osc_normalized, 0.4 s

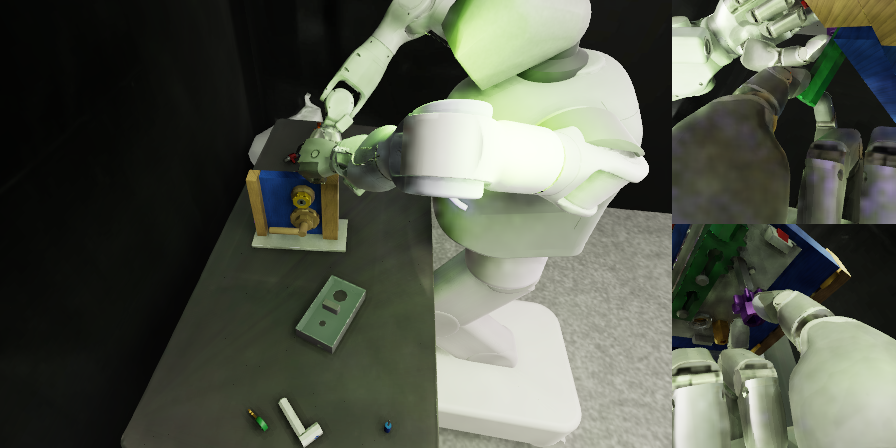R 483 -114 166, 19 98 -4, 12 2 99, 13, tips -47 -80 195, -46 -101 195, -29 -73 101, -9 -76 96, 11 -84 87. L 456 -64 241, 13 -65 -75, 99 12 6, 13, tips -41 85 192, -42 107 192, -23 80 98, -2 81 92, 15 86 84. Camera 364 727 826, 4 -70 -72, -100 -5 0

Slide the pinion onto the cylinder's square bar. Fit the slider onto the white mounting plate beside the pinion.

[0.000, 0.023, 0.011, 0.000, 0.000, 0.000, 1.00, 0.000, 0.000, 0.000, 0.000, 0.000, 0.000, 0.000, 0.000, 0.000, 0.000, 0.000, 0.000, 0.000, 0.000, 0.000, -0.001, 0.000, 0.000, 0.003, 0.001, -0.005, 1.00, 0.000, 0.000, 0.000, 0.000, 0.000, 0.000, 0.000, 0.000, 0.000, 0.000, 0.000, 0.000, 0.000, 0.000, 0.000]
